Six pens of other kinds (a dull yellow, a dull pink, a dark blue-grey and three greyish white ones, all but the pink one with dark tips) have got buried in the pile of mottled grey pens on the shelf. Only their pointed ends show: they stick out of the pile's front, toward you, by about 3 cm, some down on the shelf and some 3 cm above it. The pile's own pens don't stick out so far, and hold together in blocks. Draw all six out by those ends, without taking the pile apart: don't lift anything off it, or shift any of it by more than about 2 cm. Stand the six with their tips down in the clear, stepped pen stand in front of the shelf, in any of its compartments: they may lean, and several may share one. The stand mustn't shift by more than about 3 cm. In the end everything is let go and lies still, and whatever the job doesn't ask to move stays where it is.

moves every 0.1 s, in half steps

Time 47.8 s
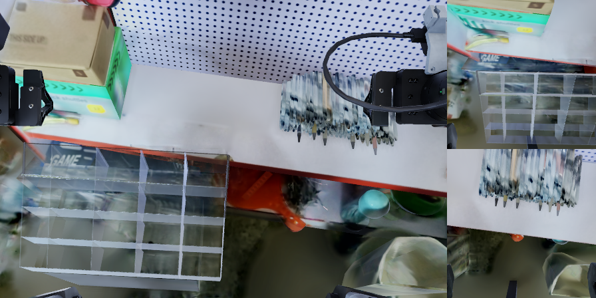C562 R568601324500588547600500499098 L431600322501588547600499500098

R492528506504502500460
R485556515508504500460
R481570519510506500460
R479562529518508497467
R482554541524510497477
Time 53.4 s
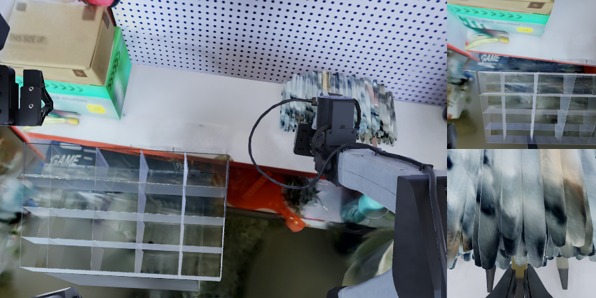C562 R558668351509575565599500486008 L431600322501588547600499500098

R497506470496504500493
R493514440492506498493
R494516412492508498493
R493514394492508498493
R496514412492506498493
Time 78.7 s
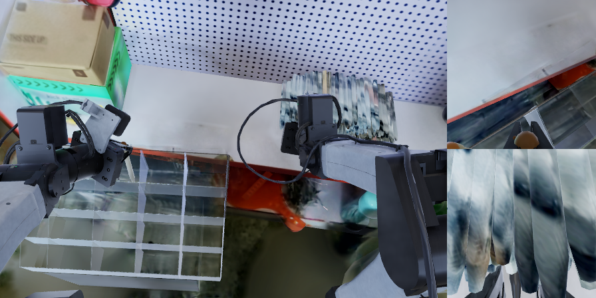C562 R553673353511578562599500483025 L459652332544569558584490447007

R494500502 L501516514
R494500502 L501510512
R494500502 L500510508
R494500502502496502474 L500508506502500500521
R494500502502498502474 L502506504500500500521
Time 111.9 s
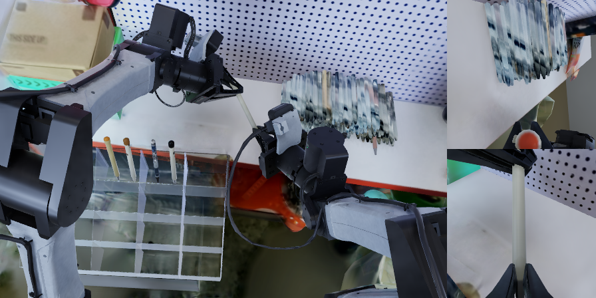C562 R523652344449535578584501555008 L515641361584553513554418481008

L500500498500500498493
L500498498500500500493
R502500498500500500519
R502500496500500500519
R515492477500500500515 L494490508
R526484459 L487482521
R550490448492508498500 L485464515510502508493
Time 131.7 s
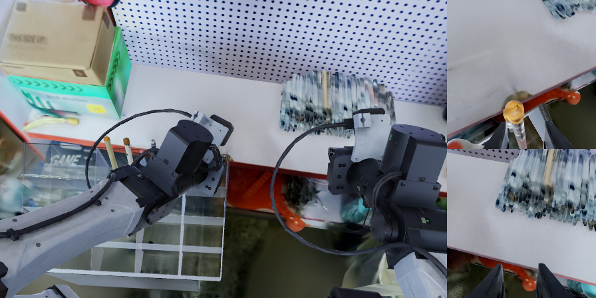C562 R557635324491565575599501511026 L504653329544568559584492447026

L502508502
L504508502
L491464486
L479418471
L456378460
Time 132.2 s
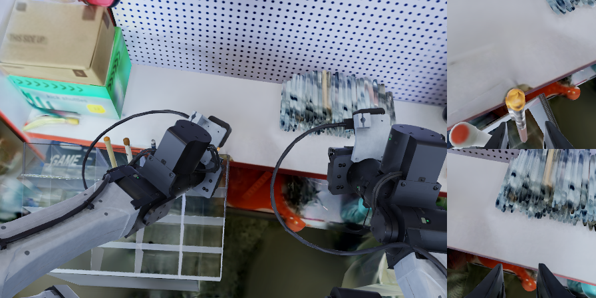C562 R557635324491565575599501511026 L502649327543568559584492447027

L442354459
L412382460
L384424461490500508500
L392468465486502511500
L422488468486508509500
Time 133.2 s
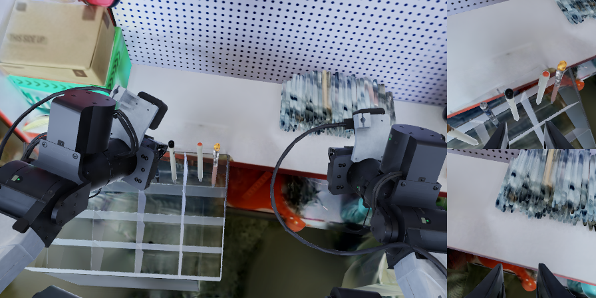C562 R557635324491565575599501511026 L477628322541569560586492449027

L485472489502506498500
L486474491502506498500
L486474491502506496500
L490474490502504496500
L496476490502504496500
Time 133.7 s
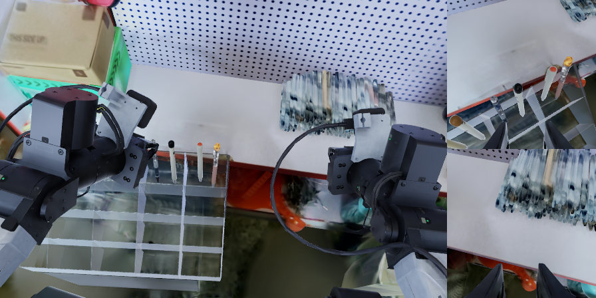C562 R557635324491565575599501511026 L474628322542569559585492449027

L502476490502506498500
L502476492
L502476494
L500478494
L500484494
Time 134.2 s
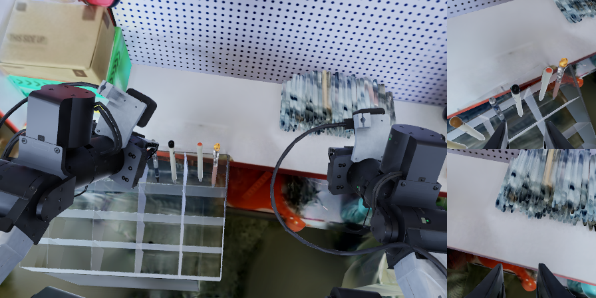C562 R557635324491565575599501511026 L474626322543568559584492447027

L500490494
L500496496
hold
hold
hold
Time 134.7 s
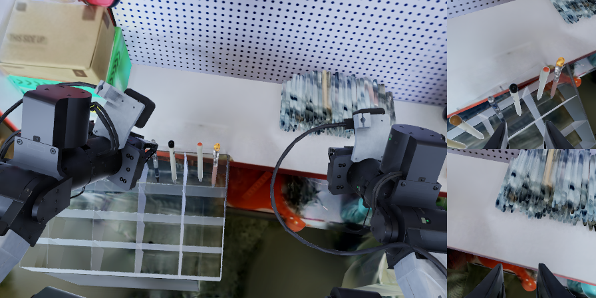C562 R557635324491565575599501511026 L474625321544568558584492446027

hold
hold
hold
hold
hold
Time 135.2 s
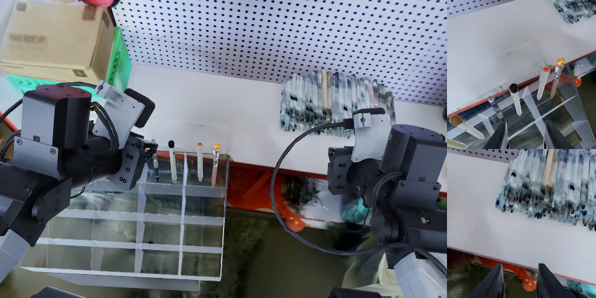C562 R557635324491565575599501511026 L474625321544568558584492446027

hold
hold
hold
hold
hold
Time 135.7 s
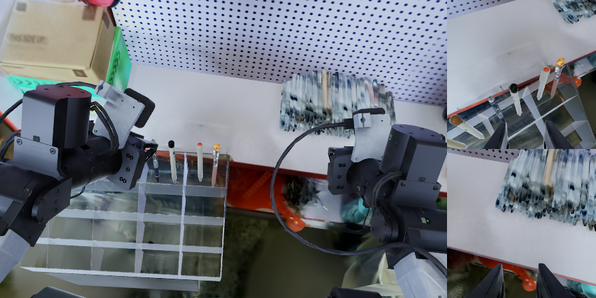C562 R557635324491565575599501511026 L474625321544568558584492446027

done
